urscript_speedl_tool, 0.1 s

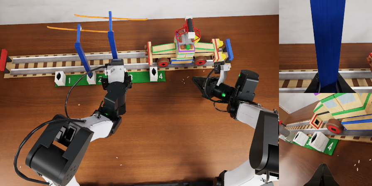R 209 795 375, -75 32 58, 62 63 46, 0. L -86 747 415, -6 15 99, 100 0 6, 16. Camera 899, 0 93 37, 100 0 0

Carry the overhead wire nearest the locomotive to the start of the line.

speedl(in_tool([0.000, 0.000, 0.000, 0.00, 0.00, 0.00]), a=5) # right
rq_move(255) # right
speedl(in_tool([0.007, -0.088, -0.027, 0.00, 0.00, 0.00]), a=5) # left
rq_move(255) # left
